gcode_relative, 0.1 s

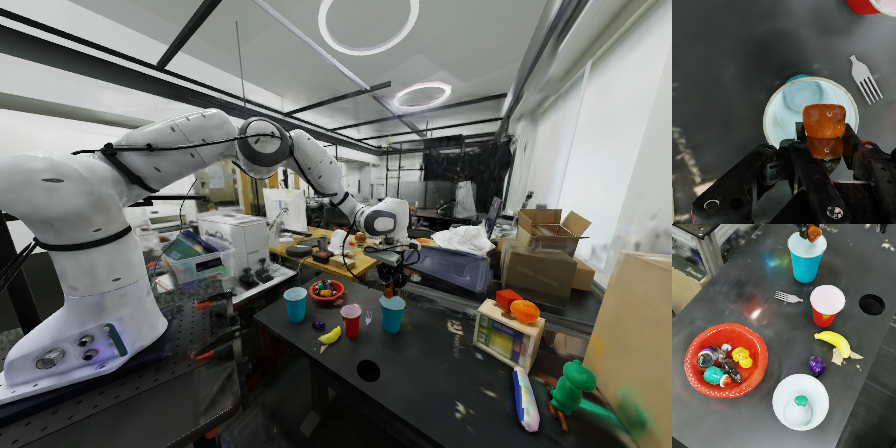R 713 -159 163, -3 -2 -100, -5 100 -2, 32. Camera 175 -564 559, 57 80 -21, 81 -58 -1

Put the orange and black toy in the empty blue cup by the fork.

G91 G1 X0.0 Y0.0 Z0.0 A0.1 B0.1 C0.0 S0.0
